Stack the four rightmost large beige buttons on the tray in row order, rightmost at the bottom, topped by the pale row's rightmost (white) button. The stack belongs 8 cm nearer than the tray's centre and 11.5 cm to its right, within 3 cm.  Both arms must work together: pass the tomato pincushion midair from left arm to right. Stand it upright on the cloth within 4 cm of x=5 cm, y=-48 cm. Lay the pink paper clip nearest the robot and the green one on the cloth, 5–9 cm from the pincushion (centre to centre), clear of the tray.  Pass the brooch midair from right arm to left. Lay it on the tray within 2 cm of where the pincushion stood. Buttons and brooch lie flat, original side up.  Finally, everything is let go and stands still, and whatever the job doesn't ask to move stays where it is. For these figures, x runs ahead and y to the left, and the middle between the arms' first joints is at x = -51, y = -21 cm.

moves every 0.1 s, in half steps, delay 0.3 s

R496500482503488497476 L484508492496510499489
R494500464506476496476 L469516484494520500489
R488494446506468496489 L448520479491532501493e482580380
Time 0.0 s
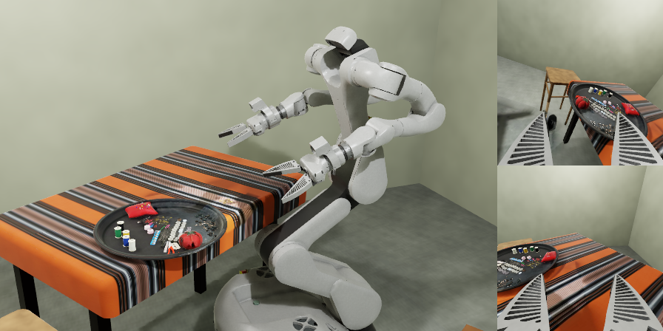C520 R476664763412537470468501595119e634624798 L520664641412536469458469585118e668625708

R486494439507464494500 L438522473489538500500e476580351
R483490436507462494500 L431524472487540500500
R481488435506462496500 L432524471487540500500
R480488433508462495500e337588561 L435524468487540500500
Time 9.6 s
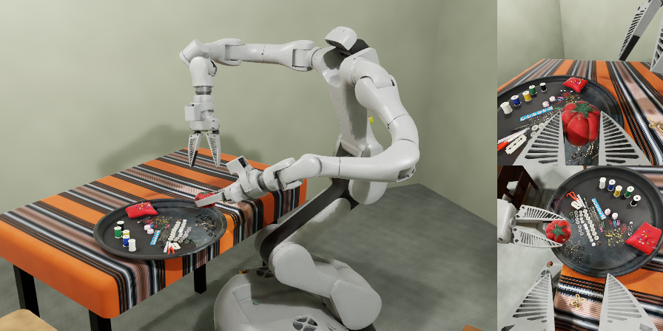C520 R463666694501596471410514542094e484590787 L464683663422545543549501587063e614626616

L517494553501496498500
L515492563500494500500
L520490580503496499500
L512496547
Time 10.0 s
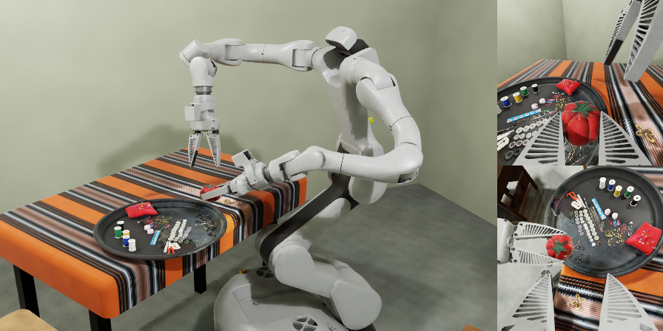C520 R463666694501596471410514542094e484590787 L467682673420546539545501589063e617630619

L495494537
L483496534500498500500
L477488534
L478488526
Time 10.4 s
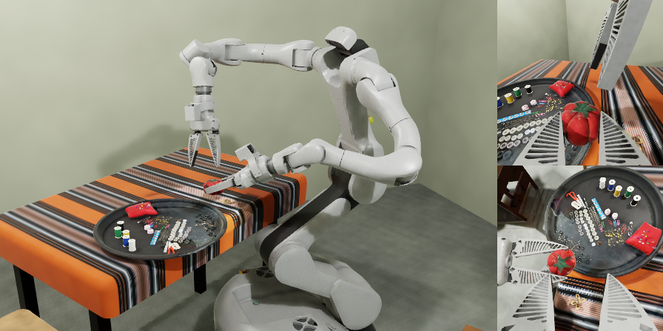C520 R463666694501596471410514542094e484590787 L469682684420546538543500590063e616634621

L483490517
L485492512
L486496508
L485498505
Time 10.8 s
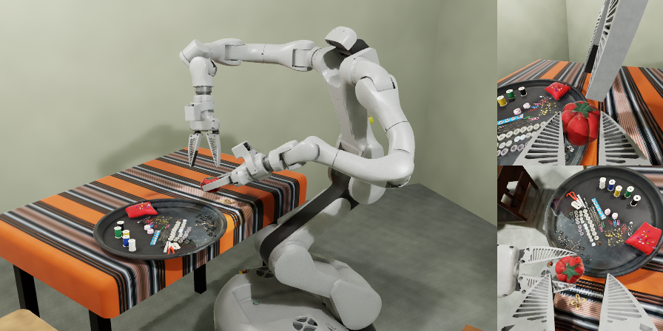C520 R463666694501596471410514542094e484590787 L466681689419545538542500591063e612638623

L486500503
L486500503
L488498504
L490498503
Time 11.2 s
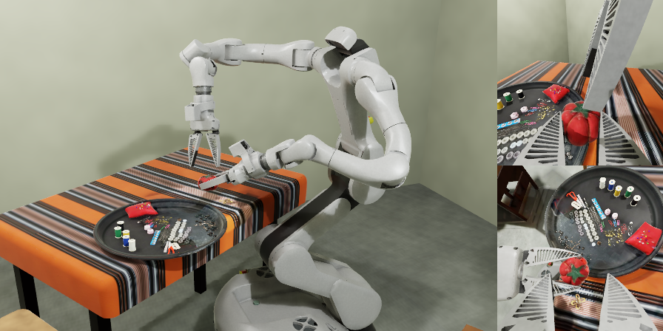C520 R463666694501596471410514542094e484590787 L463680691419545538542500591063e609639624

L496500500
hold
hold
hold
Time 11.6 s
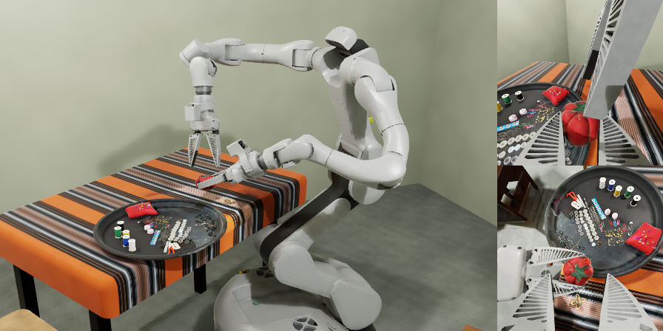C520 R463666694501596471410514542094e484591787 L462680692419545538542500591063e607640624

R501516496
R503532492
R507542488500498500495
R510540485498498499495e500500500
R509536486499498497494e499490504
R499512491
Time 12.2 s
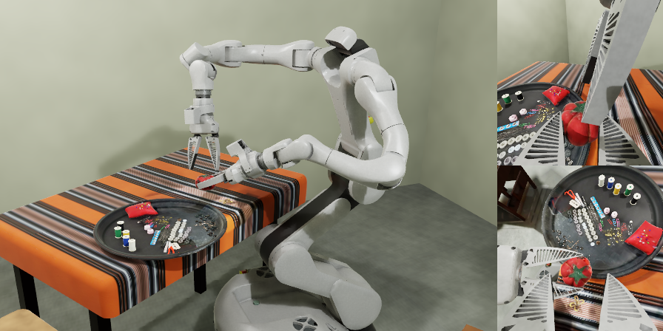C520 R463670694500596472410513542093e484592786 L462680692419545538542500591063e607640624

R498510493 L498496499
R500516496 L498496499
R501520496e499482504
R503518497e499474504
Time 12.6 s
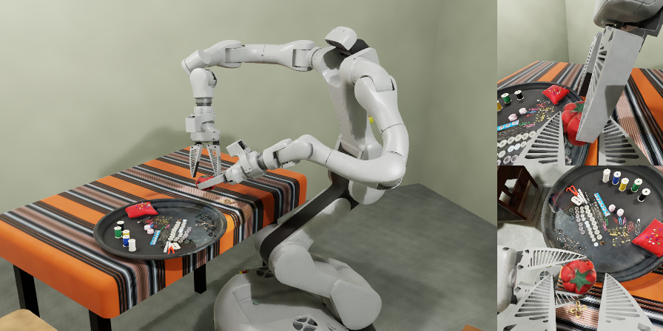C520 R464675691501596471410514541087e484592786 L462681692419546538542500591063e607640624

R496504492 L498496499
R500502494 L498496499
R501508496
R503512499e499482502
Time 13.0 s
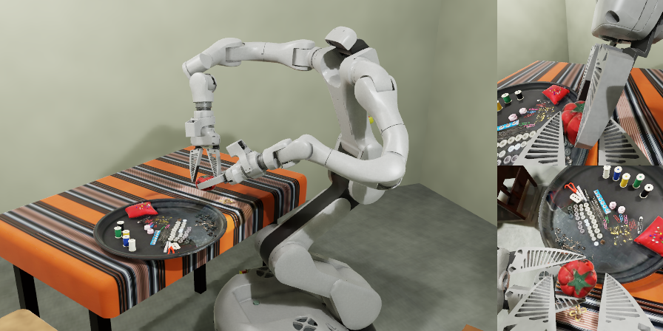C520 R464679691502596471410514541087e484590786 L462680692419546538542500591063e607640624

R503514499e499480502
hold
R501500496499500502495
R503502499499500502495
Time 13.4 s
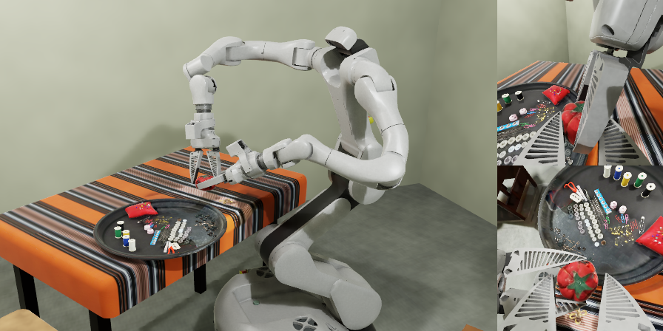C520 R464681690502596471410514542087e484588786 L462680692419546538542500591063e607640624

R504500501500500500494
R504500501501500498494
R504500501501500498494
R506502502501500498494
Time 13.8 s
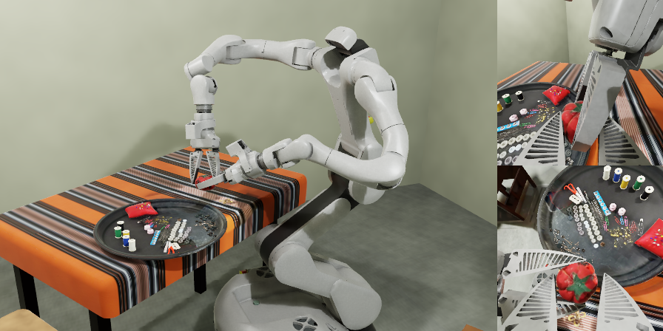C520 R463681690501596471410513541080e484587786 L461680691419546537542500591063e607640624

R506502502501500498494
R506502502500500500494
R503502503502500501494
R503502503502500501494
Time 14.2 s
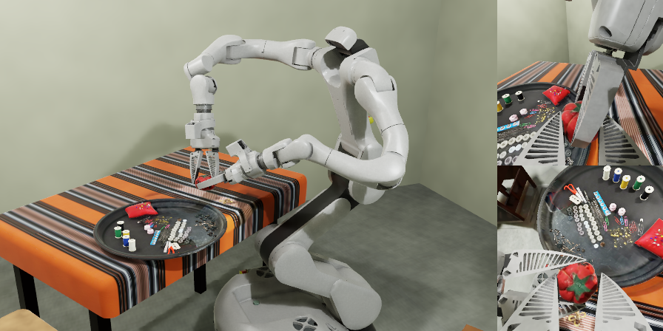C520 R463680690501596471410514542070e484587786 L461680691419545537542500591063e607640624

R500502504501500498494
R500502504501500498494
R499502504502500501494
R499502504502500501494
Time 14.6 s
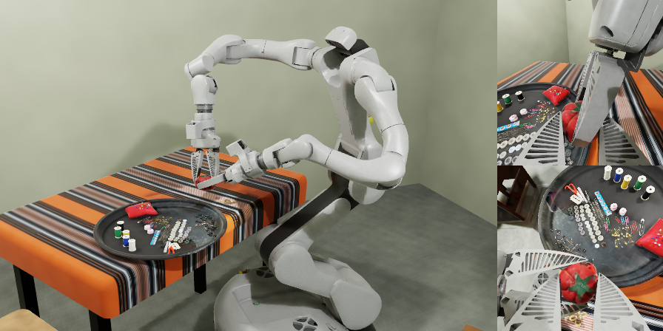C520 R464680689501596471410514542063e484587786 L461680691419545538542500591063e607640624

R499502504502500501495
R499502504500500500507
R498502506
R499502504
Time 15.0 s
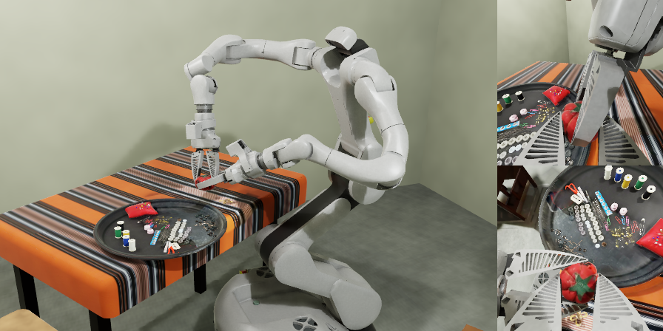C520 R464680689501596471410514541062e484587786 L461680691419545537542500591063e607640624

R499502504
R499502504
R499502504
R499502504
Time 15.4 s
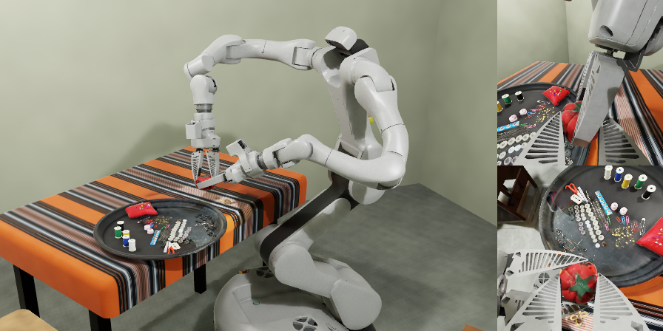C520 R464680690502596471410514542062e484587786 L462680692419545538542500591063e607640624

R499502504
R499502504
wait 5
L500502500500498500527
L500500500500498500527
L501502503500500500517
R503500497 L502502505
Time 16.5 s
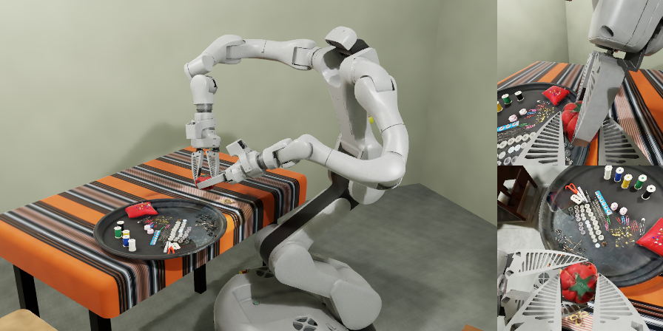C520 R463681690501596471410513542062e484587787 L461680691419545537542501591073e607640624

R503500497 L502502505
R503500497 L504502506
R503498497 L504502506
R485498505 L502502505
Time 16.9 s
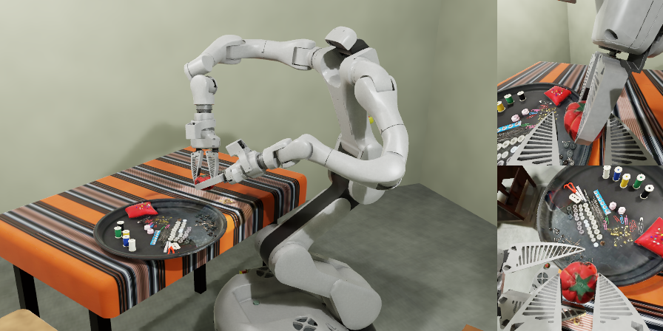C520 R464681690501596471410513542062e484587787 L461680691419545536541501591088e607640624

R467498514 L502502505
R447500527 L502502505
R442502536500500500500e499486508 L502502505
R443502539e501480509 L502502505
R445498544499498502500 L503502503
R453502553497496501500
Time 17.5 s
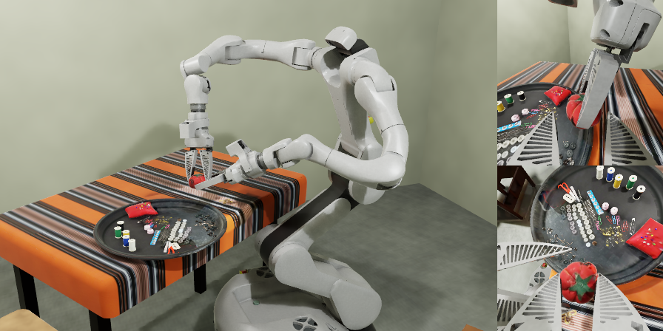C520 R456682696502596472410514541062e484587788 L461680691419545537541501591088e607640624

R459510564498496499500
R477506540
R479506539500496500500
R476510553500494500500e507484533
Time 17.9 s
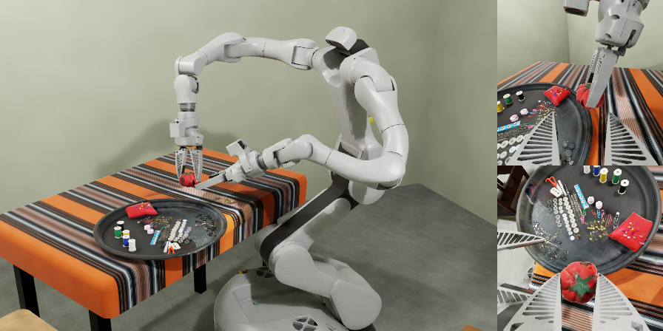C520 R447684707502596472409514538062e485586793 L461680691419545537542501591088e607640624

R469510565499494502500e508486541
R474498535
R478502537497496501500
R476510553498494499500
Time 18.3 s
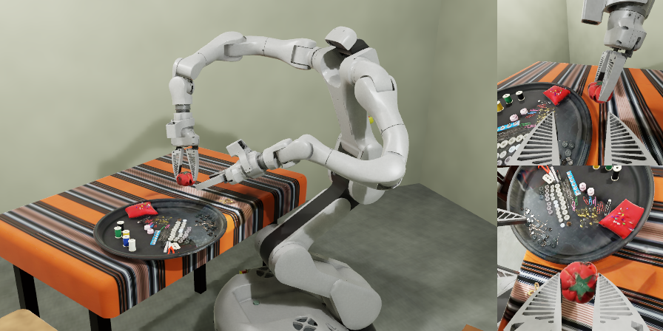C520 R442687717503596472407513535062e486585799 L461680691419545537542501591088e607640624

R469512565498494499500
R476504542
R476504542499498502500
R472508554499494502500
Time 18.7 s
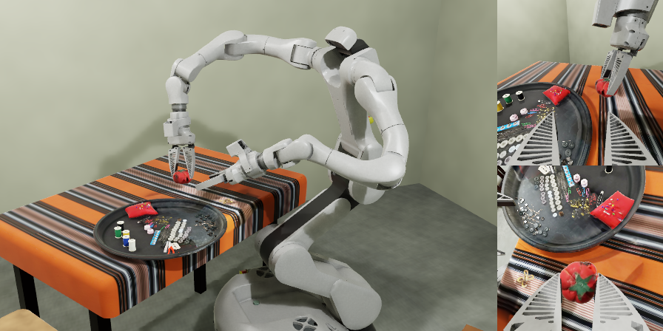C520 R438689727505596472406514531062e487585804 L461680691419545537542501591088e607640624

R467512567500494500500
R477504540
R480516531497498501500e506520513
R482528532e506526513
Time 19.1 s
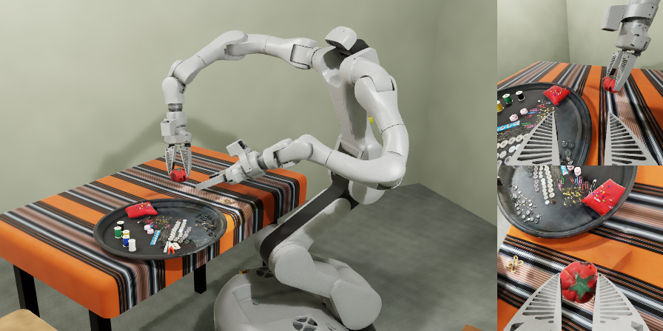C520 R434691738506596473405514527062e489586808 L461680691419545537542501591088e607640624

R488536534498498499500
R491526524
R494526515
R497524508
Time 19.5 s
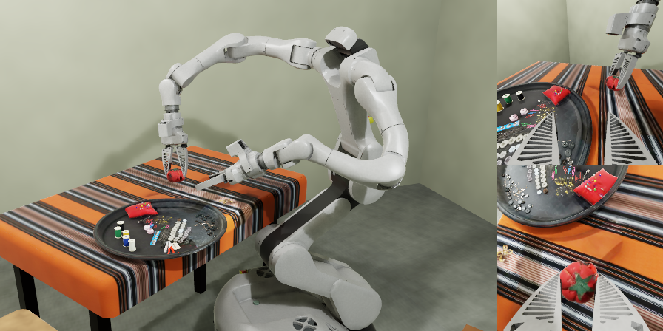C520 R430696744506596472404513526062e490589811 L461680691419545537542501591088e607640624

R500524504
R499520504
R499516504
R497512501
